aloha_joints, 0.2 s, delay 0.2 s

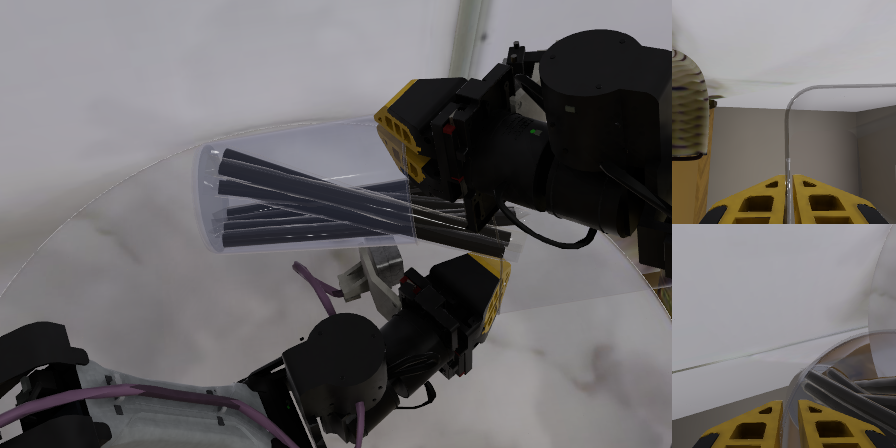R joints 52 63 77 -32 6 96, 228 -45 389, 66 68 -32, -27 -18 -95, 8. L joints -74 97 44 58 -19 -94, 180 -135 233, 56 -82 8, 4 12 99, 2. Camera -183 52 897, 54 -7 -84, -13 -99 0
[-1.300, 1.697, 0.764, 1.018, -0.325, -1.640, 0.03, 0.911, 1.104, 1.339, -0.563, 0.109, 1.670, 0.08]

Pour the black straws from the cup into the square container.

[-1.291, 1.653, 0.750, 1.051, -0.291, -1.654, 0.00, 0.909, 1.104, 1.340, -0.574, 0.107, 1.666, 0.00]
